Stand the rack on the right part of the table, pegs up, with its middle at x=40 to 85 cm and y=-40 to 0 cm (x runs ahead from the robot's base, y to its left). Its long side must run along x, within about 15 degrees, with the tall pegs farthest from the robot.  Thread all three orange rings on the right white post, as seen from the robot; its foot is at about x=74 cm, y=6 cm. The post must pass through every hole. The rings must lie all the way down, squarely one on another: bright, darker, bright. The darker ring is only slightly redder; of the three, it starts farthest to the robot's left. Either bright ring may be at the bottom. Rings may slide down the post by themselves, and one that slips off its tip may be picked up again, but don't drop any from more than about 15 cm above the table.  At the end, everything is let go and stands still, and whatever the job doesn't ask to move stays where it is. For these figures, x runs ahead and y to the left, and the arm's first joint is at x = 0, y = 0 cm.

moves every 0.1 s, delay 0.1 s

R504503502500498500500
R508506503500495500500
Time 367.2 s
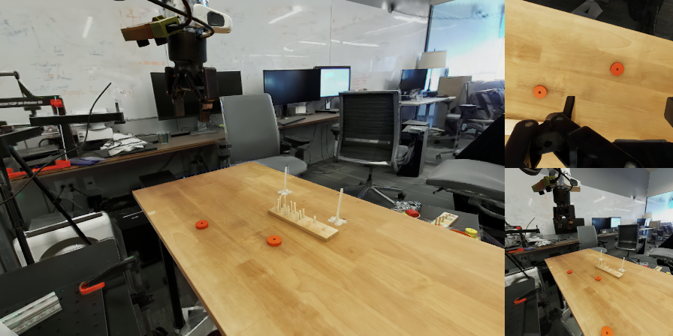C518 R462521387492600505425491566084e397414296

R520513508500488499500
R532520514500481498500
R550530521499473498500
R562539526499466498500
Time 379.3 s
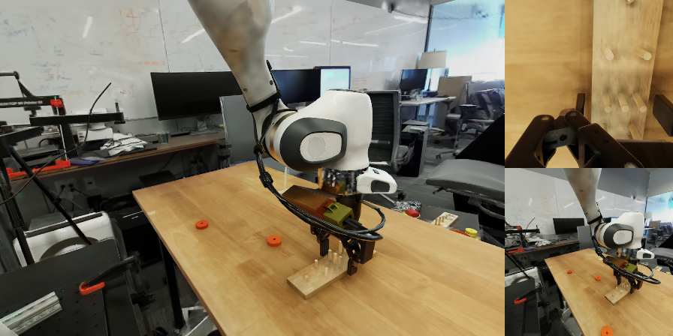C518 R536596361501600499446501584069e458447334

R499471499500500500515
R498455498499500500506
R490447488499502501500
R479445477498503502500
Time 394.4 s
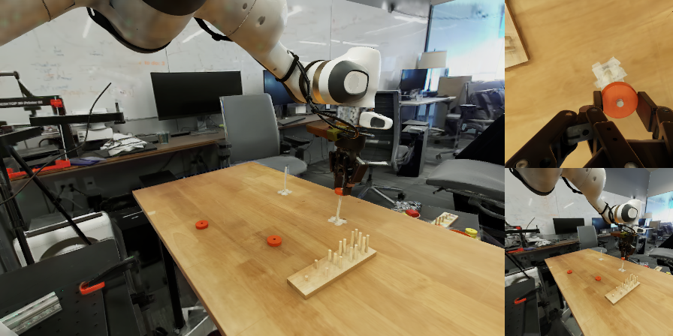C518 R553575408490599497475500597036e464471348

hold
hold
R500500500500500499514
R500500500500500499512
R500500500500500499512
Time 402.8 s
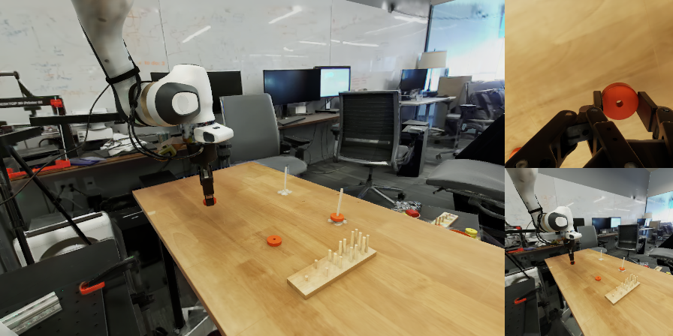C518 R466575409504600503476498597036e420427340

R585484477502499497490
R589490480502498497490
R591491486503498497490
R591492490503498497490
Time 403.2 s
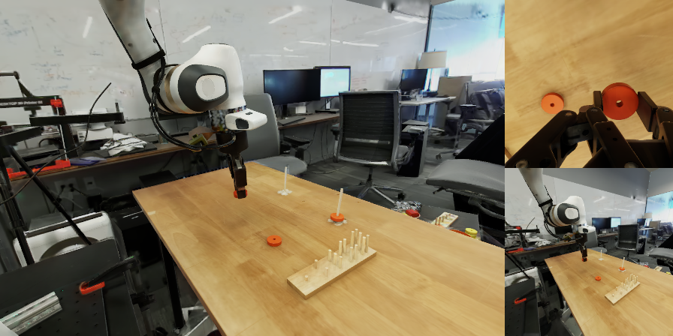C518 R491569400508599507477495597036e426426335

R591495493503498497490
R591498496503498498490
R592500498503498498490
R593504508503498499490
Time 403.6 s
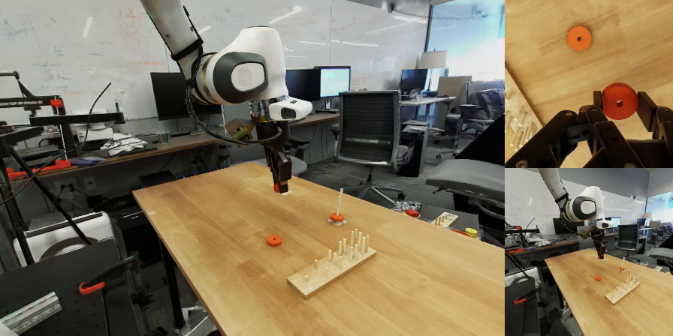C518 R517564394513599510477493597036e434429334

R593507519502498500490
R583514534502497501490
R573520546501497501490
R556527547501497502490
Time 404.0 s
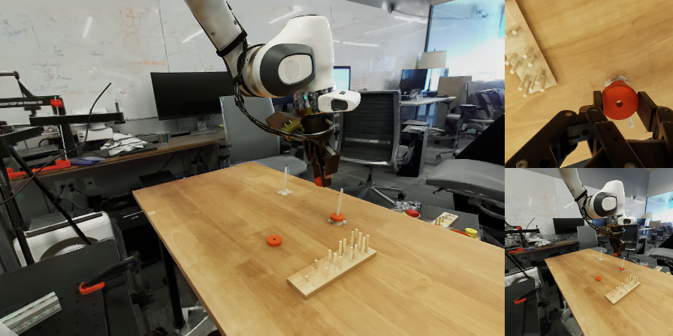C518 R541561396515598512477492597036e444436337

R543530543501498502490
R528528532
R519523521
R512517514
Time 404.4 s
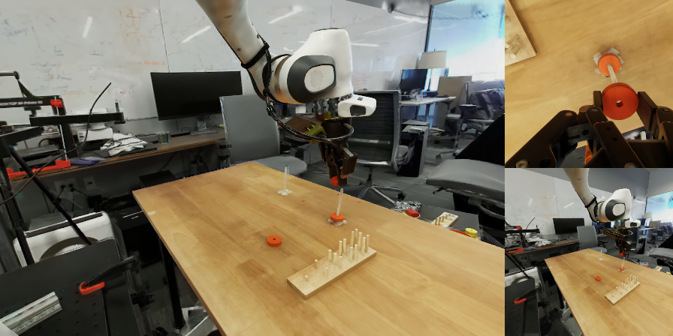C518 R550566404515598512475492597036e451445342

R508512510
R506510509
R504510509
R504511508
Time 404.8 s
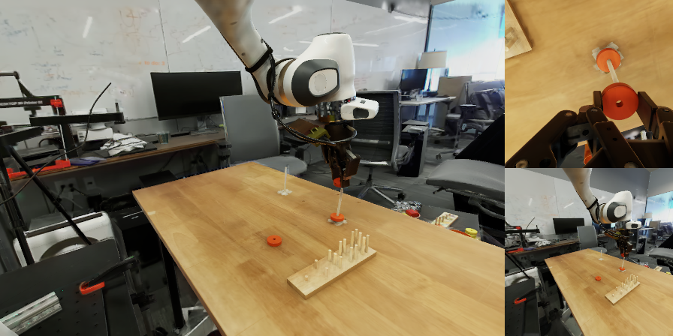C518 R551567405515598512475492597036e453448343

R504511507
R504509505
R503506504
R502504504
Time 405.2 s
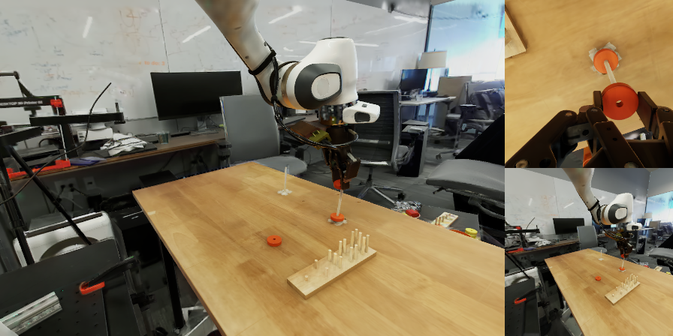C518 R552569407513598513476491597036e454450343

R502503503
R501502501
hold
hold
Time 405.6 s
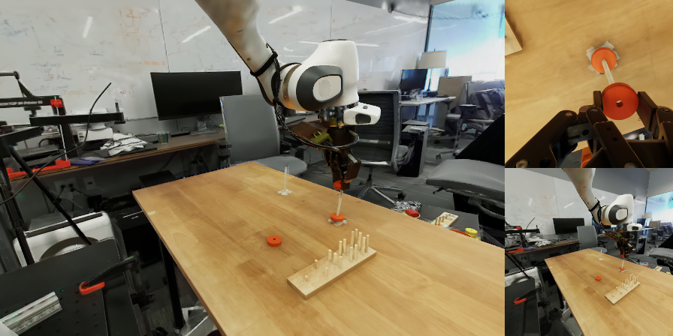C518 R553570407513598513475490596036e455451344

R500500500
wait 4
R500503500
R500505501
R502506502
R503507503
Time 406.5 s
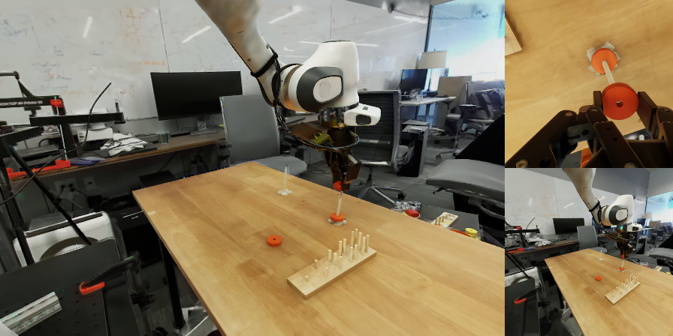C518 R552571407512598513475490596036e455452344

R505507504
R505506504
R506506504
R505507504
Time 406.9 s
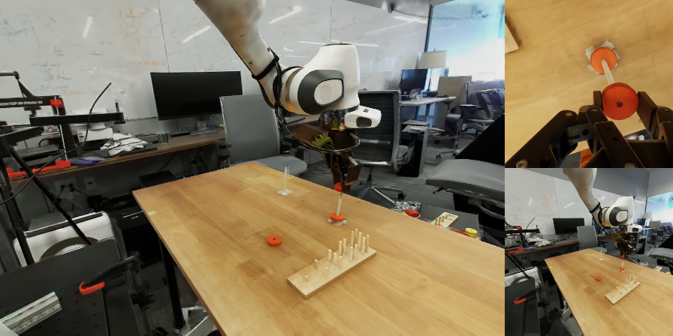C518 R554572408513598513475490596036e456453345

R504506504
R504504504
R504504504
R504504503
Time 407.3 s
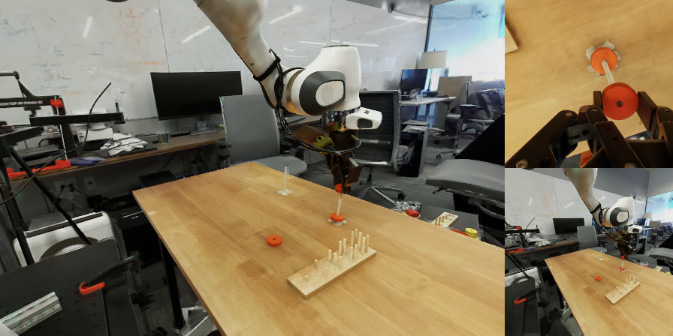C518 R554573408512598513475490596036e456454345

R504504503
R504504503
R504504504
R504504503
R503504503499500500490
R503504502498500502490
R502504502495500505490
R502504502493500507490
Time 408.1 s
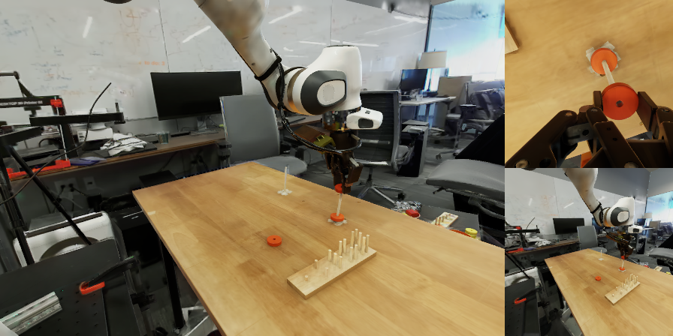C518 R554573408509599512475491596036e457455345

R501505501492500509490
R501506501490500509490
R501506500490500509490
R500507500489500508490
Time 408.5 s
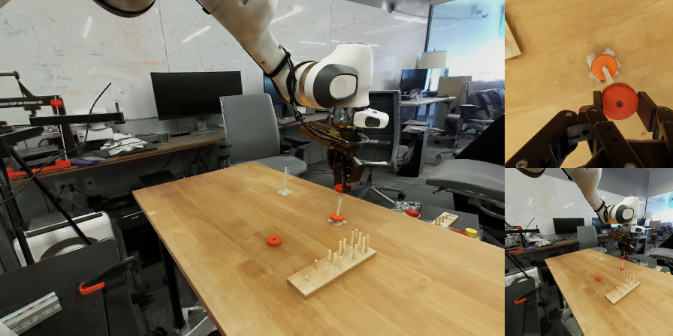C518 R553573408498600507474493596036e460461346

R500507500490501507490
R500508500491501506490
R500507500492501503490
R500506500494502501490
